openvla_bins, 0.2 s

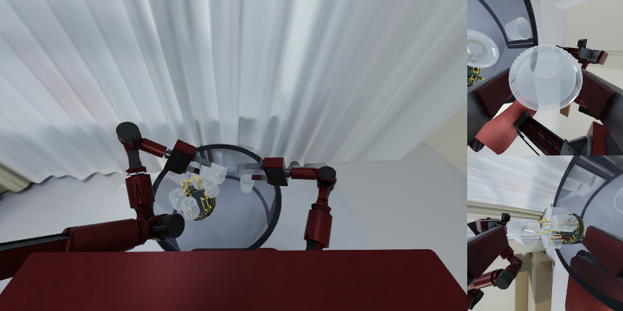R 79 73 700, -90 2 44, 37 57 73, 92. L -123 55 670, 84 39 36, 53 -52 -67, 71. Base. Head 0 48. Camera 858, -1 -67 -74

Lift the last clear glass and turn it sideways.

128 133 159 140 166 97 255 95 121 135 137 90 175 152 128 128 128 128 128
